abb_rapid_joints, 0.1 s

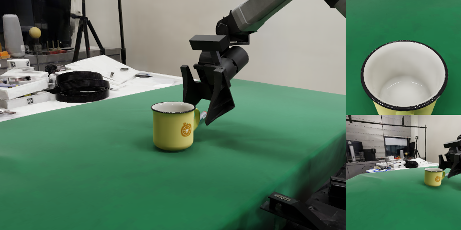R joints -9 136 102 -60 -62 -94, 450 61 55, 10 87 -47, 99 -12 -1, 74. Camera 30 624 260, 63 -72 -27, -75 -66 0
MoveAbsJ [-8.7,135.6,101.8,-60.1,-61.6,-93.8], vmax, fine, tool0;
g_MoveTo 74.0;

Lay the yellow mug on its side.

MoveAbsJ [-8.6,135.1,101.3,-60.3,-61.4,-93.6], vmax, fine, tool0;
